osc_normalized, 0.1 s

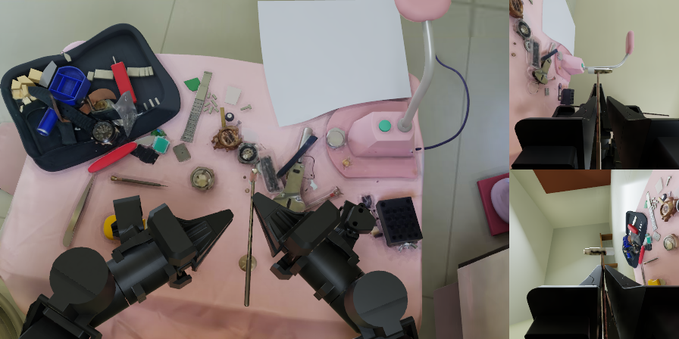R 281 -11 161, 64 77 3, -6 9 -99, 2. L 252 31 170, 64 -76 -13, 6 -11 99, 13. Camera 84 -25 917, 30 3 -95, 11 -99 0

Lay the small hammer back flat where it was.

[0.000, 0.000, 0.000, 0.005, 0.000, 0.000, 1.00, -0.038, -0.045, -0.004, -0.002, -0.004, -0.045, 0.51]
